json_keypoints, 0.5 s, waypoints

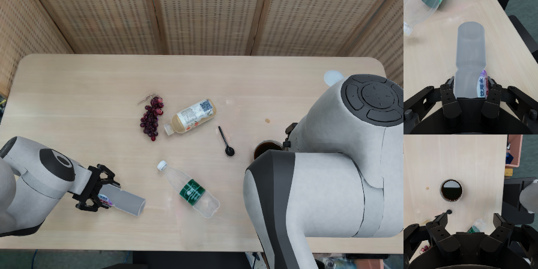R 339 -251 313, 1 -2 -100, -100 0 -1, 85. L 311 215 25, -17 -47 -87, -94 33 0, 54. Camera 194 -69 894, 35 1 -94, 3 -100 0
{"right": {"points": [337.5, -248.4, 432.7, 391.4, -251.0, 313.5, 286.5, -251.0, 312.1]}, "left": {"points": [331.1, 271.7, 128.8, 276.2, 227.7, 24.9, 345.8, 203.1, 24.7]}}

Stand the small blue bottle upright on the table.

{"left": {"points": [330.3, 271.9, 154.2, 294.4, 221.1, 50.1, 326.8, 209.9, 50.0]}}
